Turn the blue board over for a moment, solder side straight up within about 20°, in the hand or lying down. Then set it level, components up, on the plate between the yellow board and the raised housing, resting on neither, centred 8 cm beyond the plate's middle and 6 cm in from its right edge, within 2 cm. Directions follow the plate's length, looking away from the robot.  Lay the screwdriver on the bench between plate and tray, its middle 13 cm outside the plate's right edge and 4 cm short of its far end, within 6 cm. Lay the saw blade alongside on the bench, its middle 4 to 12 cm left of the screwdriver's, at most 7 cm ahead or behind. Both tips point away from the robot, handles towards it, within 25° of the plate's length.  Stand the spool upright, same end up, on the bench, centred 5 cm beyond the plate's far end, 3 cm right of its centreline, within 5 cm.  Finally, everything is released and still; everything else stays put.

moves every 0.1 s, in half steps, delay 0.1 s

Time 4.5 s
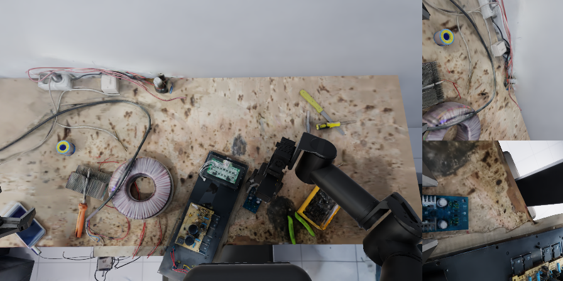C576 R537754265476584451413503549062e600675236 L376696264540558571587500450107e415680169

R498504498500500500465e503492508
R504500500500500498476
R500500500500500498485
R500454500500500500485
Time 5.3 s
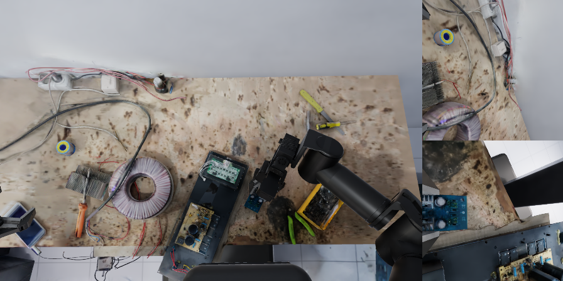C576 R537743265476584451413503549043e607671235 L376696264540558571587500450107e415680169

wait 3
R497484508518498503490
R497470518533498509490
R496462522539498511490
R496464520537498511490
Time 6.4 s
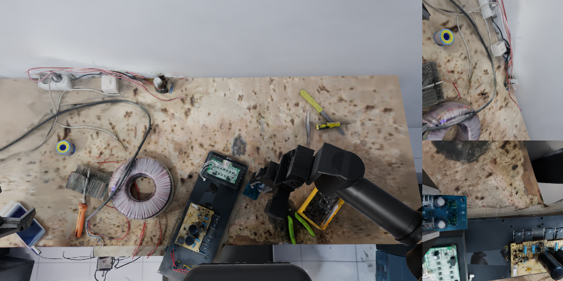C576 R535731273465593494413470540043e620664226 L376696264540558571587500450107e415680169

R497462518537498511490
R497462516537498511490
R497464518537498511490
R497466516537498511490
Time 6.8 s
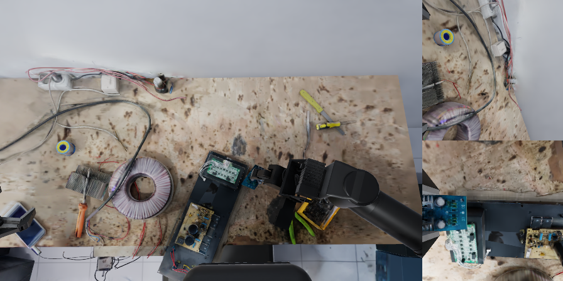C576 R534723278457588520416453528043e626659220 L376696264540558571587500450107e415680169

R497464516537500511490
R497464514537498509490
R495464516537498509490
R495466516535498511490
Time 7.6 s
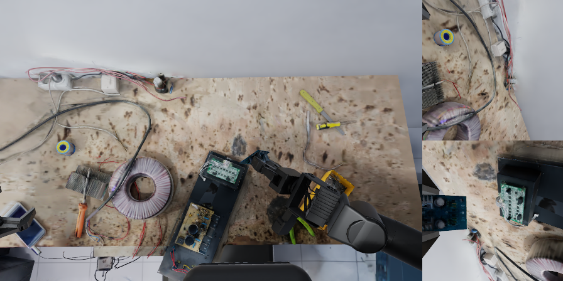C576 R533706288445555563425434492043e633652210 L376696264540558571587500450107e415680169

R495470512535498511490
R497470514535498509490
R495470514535498511490
R495470516535500511490
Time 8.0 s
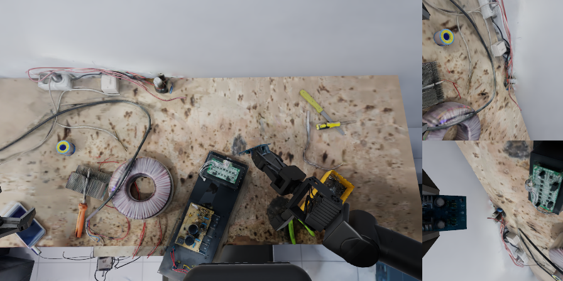C576 R532697292440531574431434471043e633653206 L376696264540558571587500450107e415680169

R497472516535500511490
R495470518535498511490
R497470518535498511490
R497468518537500511490
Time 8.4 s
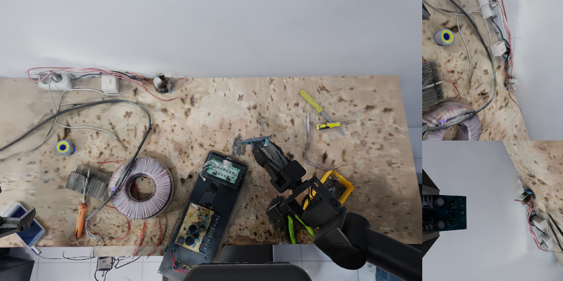C576 R531689296438504578436439453043e629660205 L376696264540558571587500450107e415680169

R497470518537500511490
R495470518535498511490
R496468520537498511490
R496462524539500511490
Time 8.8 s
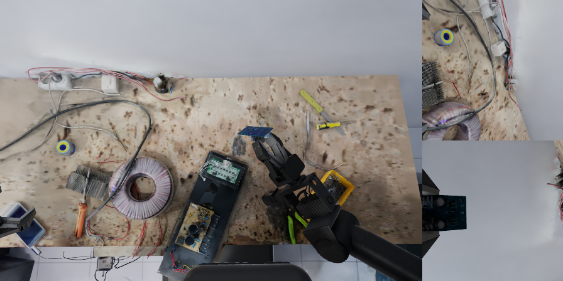C576 R530682300437478575442450436043e623668205 L376696264540558571587500450107e415680169

R496464524539500511490
R496462524539500511490
R498462524537500509490
R496460524539500509490
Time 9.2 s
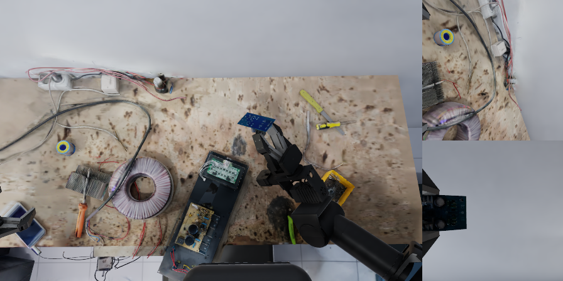C576 R529674304440453564445465424043e613677209 L376696264540558571587500450107e415680169

R496460524539500511490
R496462524539500511490
R496462524539500511490
R496460526539500511490
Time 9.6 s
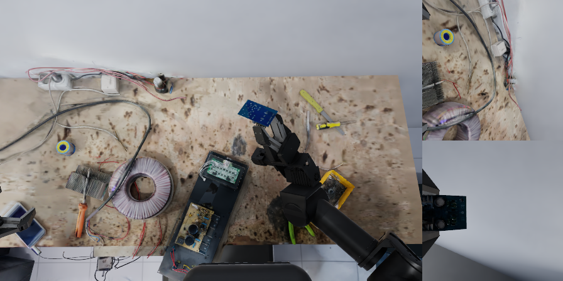C576 R529666307444432547448485416043e601684215 L376696264540558571587500450107e415680169

R497474518522500506490
R499490510506500502490
hold
hold
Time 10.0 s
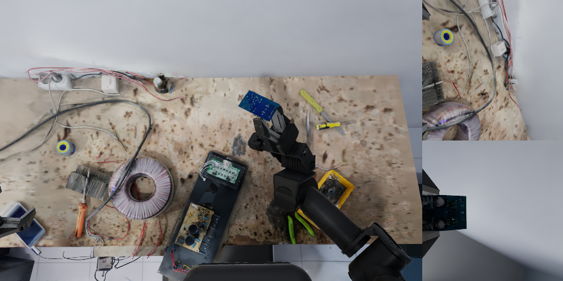C576 R529663309446426540449491414043e595686220 L376696264540558571587500450107e415680169

hold
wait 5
R504498502498502502490e500500498
R517490509491506511490e502500494
R539484519484510525490e505502488
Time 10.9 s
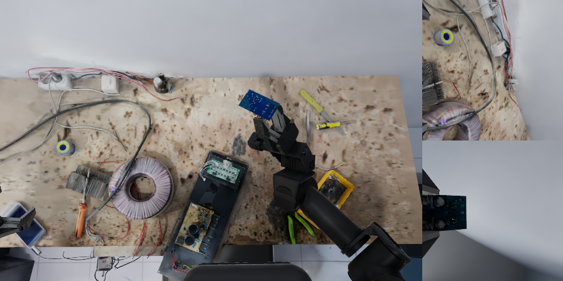C576 R530662311449425543447487416043e595686219 L376696264540558571587500450107e415680169

R556484526475514534490e505502482
R572492534464516543490e508502477
R583508537456516553490e510502473
R588530535447516558490e510502471
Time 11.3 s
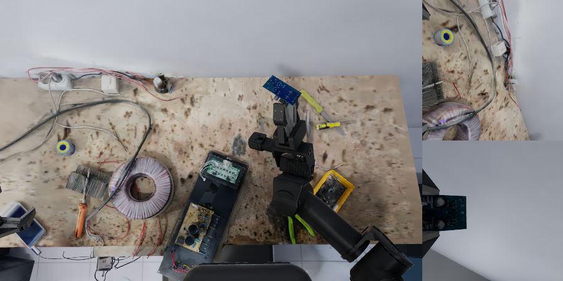C576 R546660319480428566448451430043e596686216 L376696264540558571587500450107e415680169

R582560530439514561490e511502467
R569592519433510565490e511502465
R544620503425506566490e511500465
R511642483419500566490e513500463
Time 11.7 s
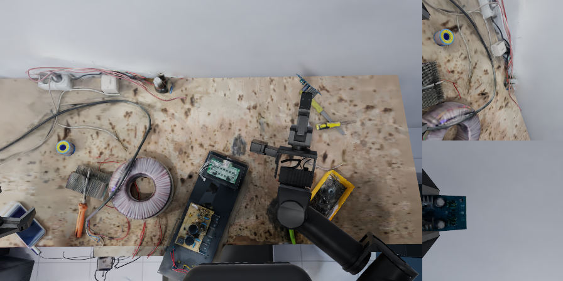C576 R561679325514469594479406473043e598687209 L376696264540558571587500450107e415680169

R477652456417494564490e513498463
R444652427415486562490e513496461
R414640397415480560490e513496461
R396616371417478556490e513494465
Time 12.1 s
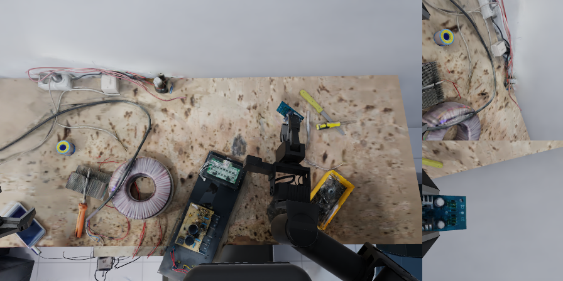C576 R551712311505538592523410536043e601686202 L376696264540558571587500450107e415680169

R383586352422474550490e513494467
R380556344430470547490e512494469
R390530343439470541490e512492471
R409508354447472534490e510494475
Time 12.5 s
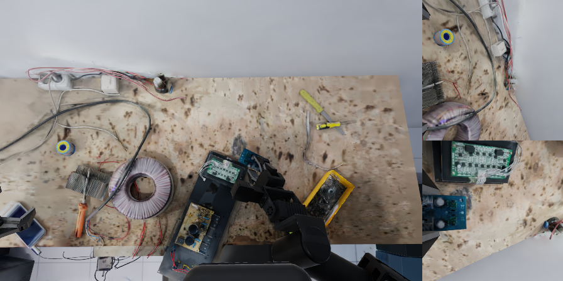C576 R527726280469575558536453581043e603685197 L376696264540558571587500450107e415680169

R427494376458476527490e508494481
R449488408470482520490e505496486
R470490444483488511490e503498490
R490496475494494504490e500498494
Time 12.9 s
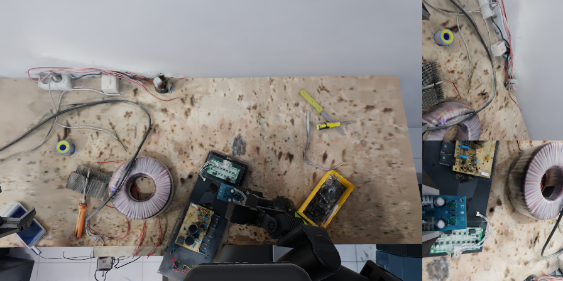C576 R515725261451580535529477593043e604684194 L376696264540558571587500450107e415680169

R499500492
R500500496
R500500496
R498500494
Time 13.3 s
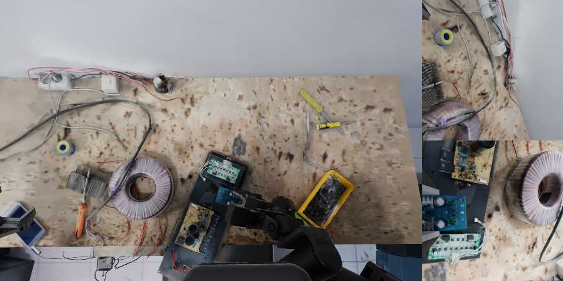C576 R515725260451580534528478593043e604684193 L376696264540558571587500450107e415680169

R498500494
hold
hold
R496510500496500500490e496504504
R488536505490504501490e485510509
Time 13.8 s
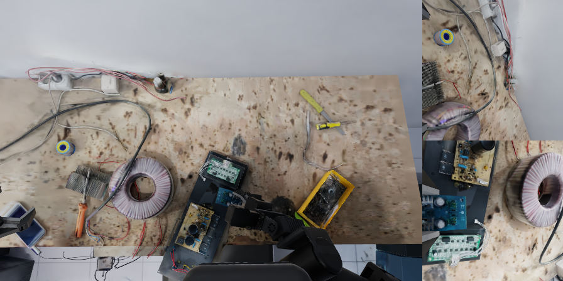C576 R515725259450580533528479594043e603685194 L376696264540558571587500450107e415680169

R479564512484508503490e475516514
R478578520482512505490e468518520
R476576522479514506490e466518519
R480562521481514507490e468516520
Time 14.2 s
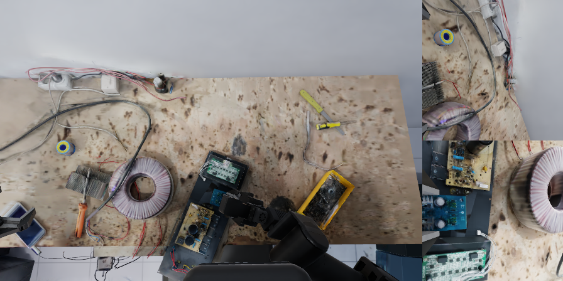C576 R510740260449583524535495594043e599687196 L376696264540558571587500450107e415680169

R487538517490510505490e479510514
R497514512e491504507
R499502508
R500500506
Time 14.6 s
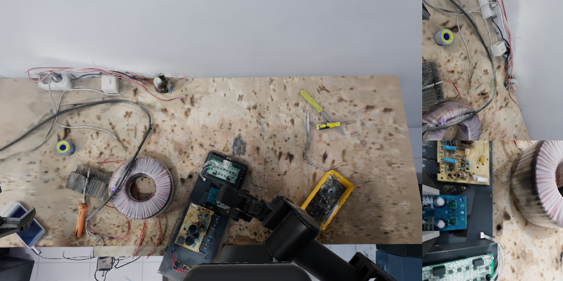C576 R508745262448583522538500592043e596689198 L376696264540558571587500450107e415680169

R502500504
R502500504
R500500504
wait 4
R498510502
R496520502
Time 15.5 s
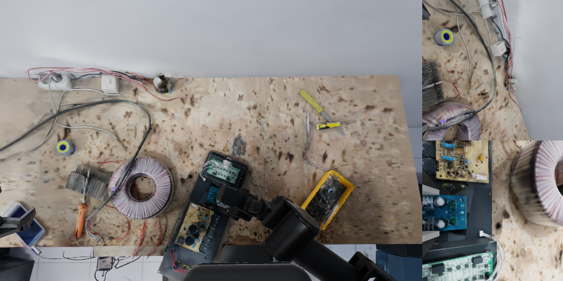C576 R508746263448583522539500592043e596689198 L376696264540558571587500450107e415680169

R496518500
R496512498
R498506498498500500514
R498504498498500500508
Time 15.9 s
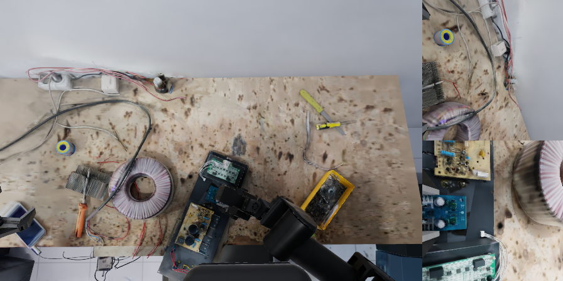C576 R507748263448583522539500592045e595689198 L376696264540558571587500450107e415680169

R500502500500498500506
R500500498
R500456498500500500509
R500410498500500500509
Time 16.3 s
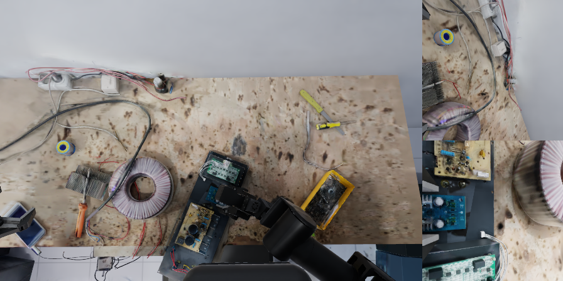C576 R508746262449583521539501592054e595689199 L376696264540558571587500450107e415680169

R496430506502498502506
R498474506
R500498498
hold
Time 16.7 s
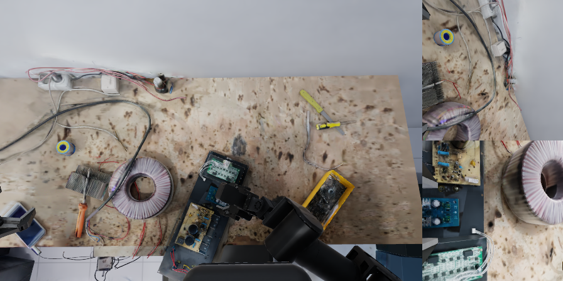C576 R507737263448583521539500592059e595689201 L376696264540558571587500450107e415680169

hold
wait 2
R500496504500496502500e506498504
R503484514501486508500e523488516
R512470527501474514500e544478528
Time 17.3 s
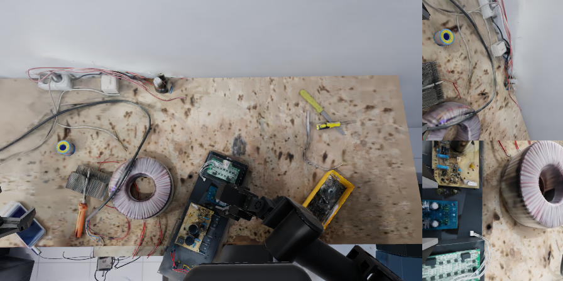C576 R506735263444581518533502594059e598687203 L376696264540558571587500450107e415680169

R526460532503464514500e555468536
R536454533505462512500e557462539
R540458525503468508500e548464532
R532470521502480502500e530476520
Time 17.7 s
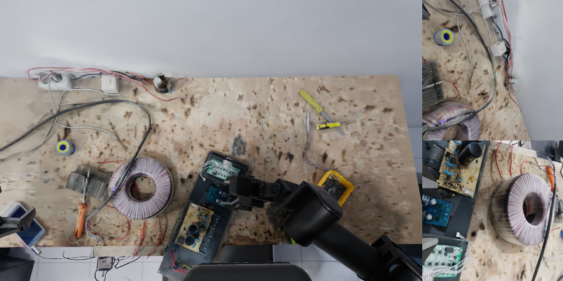C576 R511726267433574502506503600059e607682208 L376696264540558571587500450107e415680169

R517488511502494500500e511490509
R506498506
hold
hold
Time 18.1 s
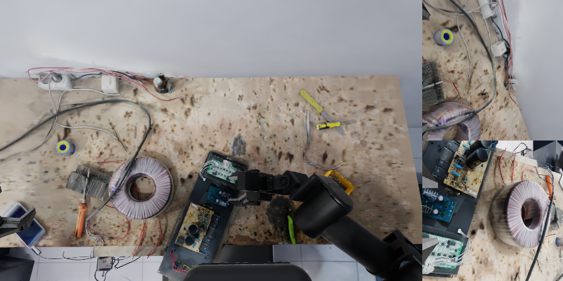C576 R513724268433574500503502600059e609680210 L376696264540558571587500450107e415680169

hold
R506506506500500498500e500500502
R518520525504500494500e501496510
R538534555509500487500e504492522
R562548581514500481500e507486533
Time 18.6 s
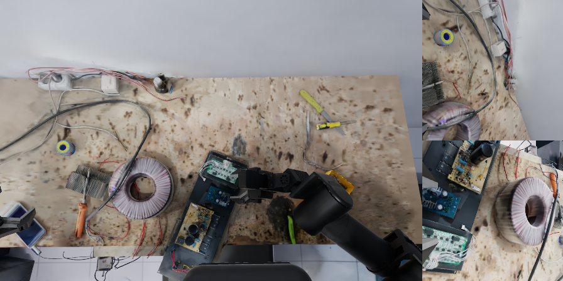C576 R517728274436577503503499600059e610679213 L376696264540558571587500450107e415680169

R583554599516498477500e509482541
R608560613516498469500e511478545
R627558620519498465500e510474549
R645550622517498463500e512470549
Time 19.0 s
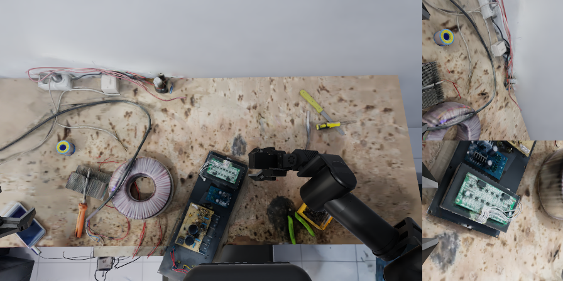C576 R537740295452587512499486599059e612675221 L376696264540558571587500450107e415680169

R663540615515498461500e512466549
R672526608513498461500e512464547
R675516594509498461500e511464543
R668504577505500462500e509464541
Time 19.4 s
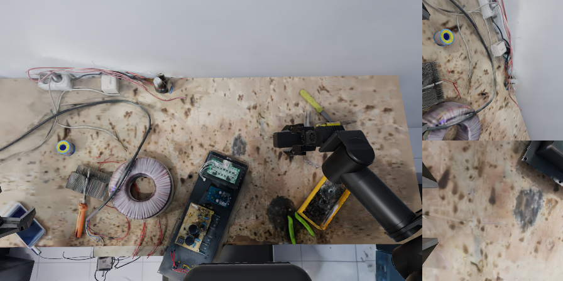C576 R571748316478596519491479597059e614669229 L376696264540558571587500450107e415680169

R654494560503502468500e509466533
R631488544500500474500e508472527
R600488528500500480500e505478518
R561490517501502488500e503488510
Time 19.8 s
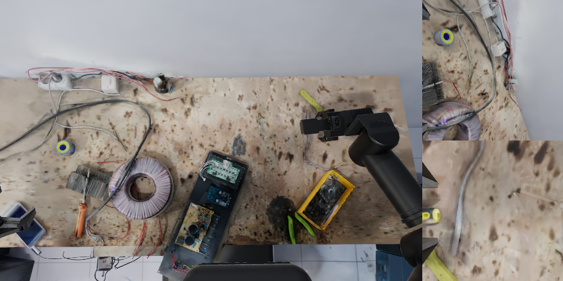C576 R598746325497598520487480597059e615663235 L376696264540558571587500450107e415680169

R524496506e502494504
R504498502
hold
hold
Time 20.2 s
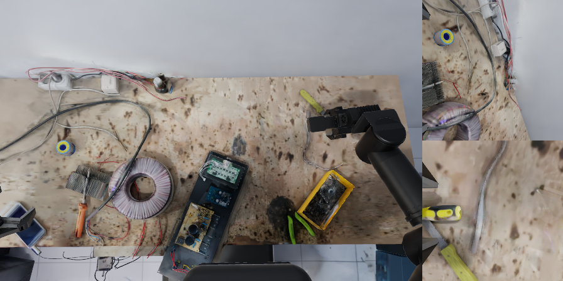C576 R601746326499598520488480597059e616662236 L376696264540558571587500450107e415680169

hold
hold
R500510502500498500478
R500520504500498500478
R496526504500498500485
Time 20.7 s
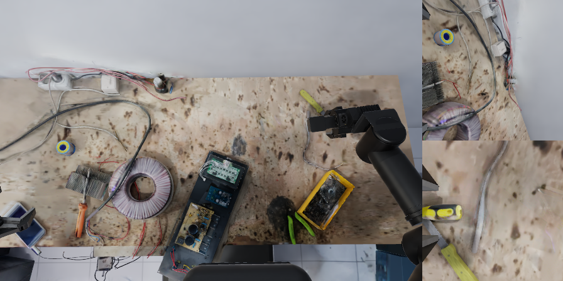C576 R601748326499598520487480597042e615663236 L376696264540558571587500450107e415680169

R496526506
R496526506
R496524506
R496518504
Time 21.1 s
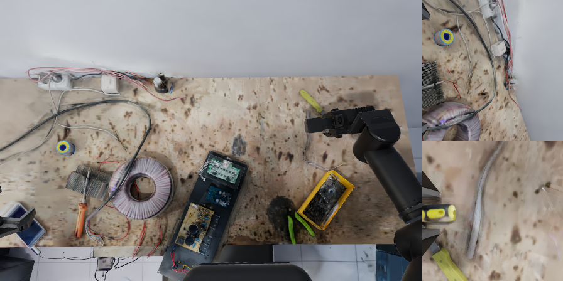C576 R601753327498598520487480597038e612664238 L376696264540558571587500450107e415680169

R498512502
R498506502500498500470
R498504502500498500470
R498500502500500500480
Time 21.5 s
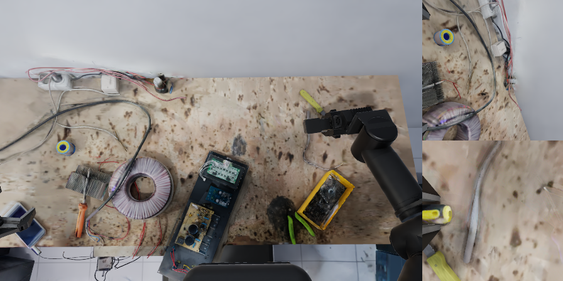C576 R601755328498598520486480597023e611665239 L376696264540558571587500450107e415680169

R496500500500500500486
R496480500500500500486
R496460500500498500486
R480446470500484500490
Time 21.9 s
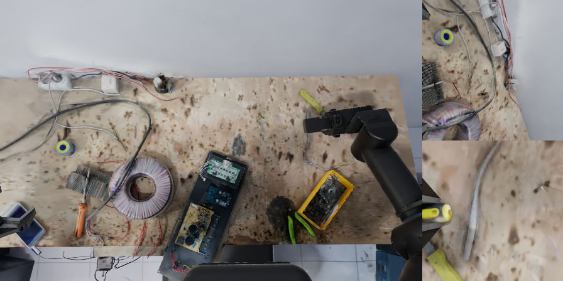C576 R600751328498598520486480597023e614663237 L376696264540558571587500450107e415680169

R459442439500468500490
R450442420498462500490
R448442420498462500490
R448442422500462498490
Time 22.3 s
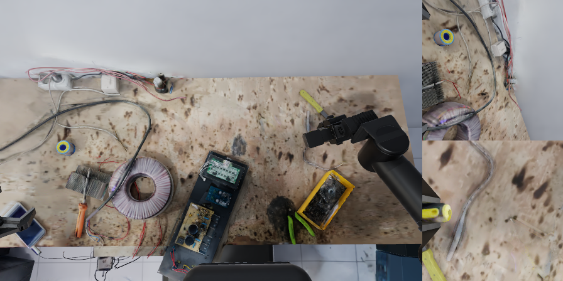C576 R591738314494598519462480591023e623657229 L376696264540558571587500450107e415680169

R450442422498462498490
R472466452498476500490
R493488485500494500490
hold
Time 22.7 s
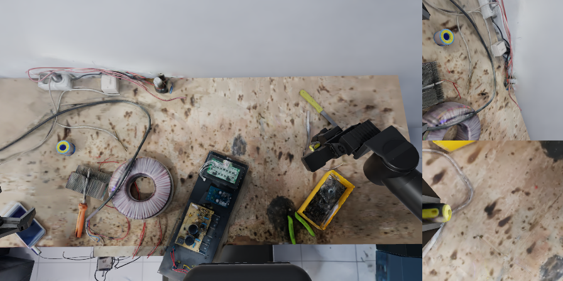C576 R585731304491598517448481583023e629652224 L376696264540558571587500450107e415680169

hold
hold
hold
R487514483500492498490e500504498
R453548440498472494490e499512492
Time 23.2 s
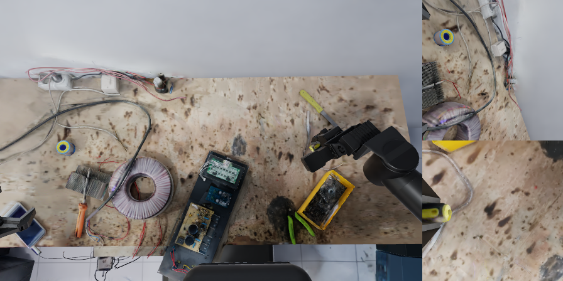C576 R584731304492598517446481582023e629653223 L376696264540558571587500450107e415680169

R409582381497448492490e495520484
R377596330494432496490e494526475
R369584307492430503490e494528473
R384558318493442508490e494522475
